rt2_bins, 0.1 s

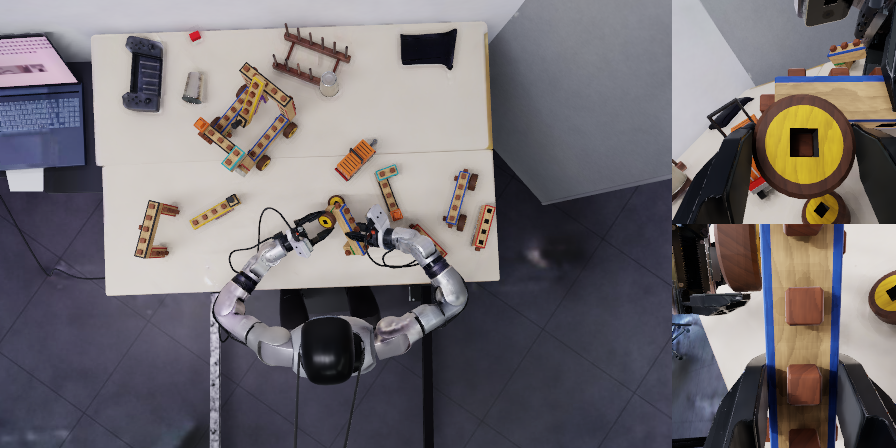R 281 -72 120, 25 85 -47, 60 -52 -61, 31. L 311 -4 154, 41 -91 2, -80 -37 -48, 51. Camera 240 -24 1505, 5 -1 -100, -9 -100 0

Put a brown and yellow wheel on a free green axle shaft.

0 128 127 128 128 128 128 255 128 128 128 128 128 128 223
